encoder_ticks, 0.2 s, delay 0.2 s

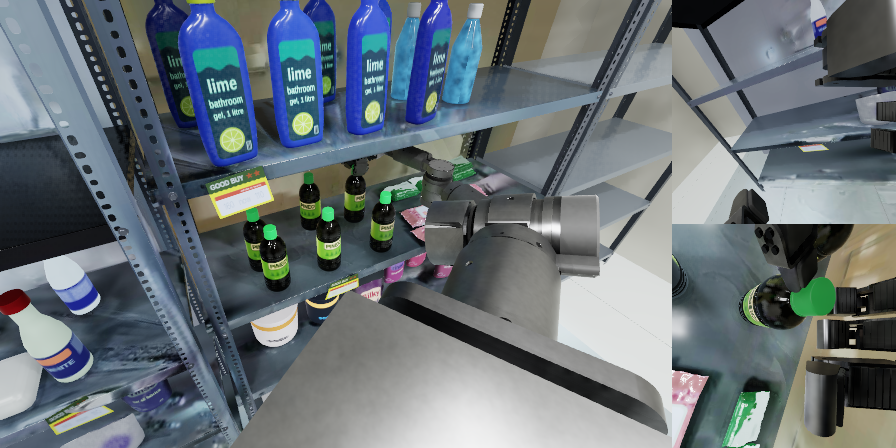R joints -111 46 -51 81 -43 18 -97, 433 -825 193, 24 5 -97, -68 72 -13, 16, tips -59 -76 128, -63 -103 127, -34 -104 111, -6 -90 63. L joints -89 -73 -125 75 -69 -108 6, 444 391 -49, 83 33 -45, 32 -94 -11, 129, tips -62 47 147, -95 192 126, -74 219 119, -11 105 32. Torso joints 107. Base. Head -59 38. Camera 26 -49 655, 41 -68 -61, -86 -52 0
782,2572,1463,2966,1564,2251,945,16,-59,-76,128,-63,-103,127,-34,-104,111,-6,-90,63,1038,1214,624,2901,1262,825,2118,129,-62,47,147,-95,192,126,-74,219,119,-11,105,32,107,0,0,2048,1376,2478

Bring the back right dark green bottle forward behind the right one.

571,2608,1445,3256,1518,1863,1042,14,-59,-76,128,-63,-102,127,-34,-105,112,-6,-90,63,1038,1214,624,2901,1262,825,2118,129,-62,47,147,-95,192,126,-74,219,119,-11,105,32,107,0,0,2047,1376,2478
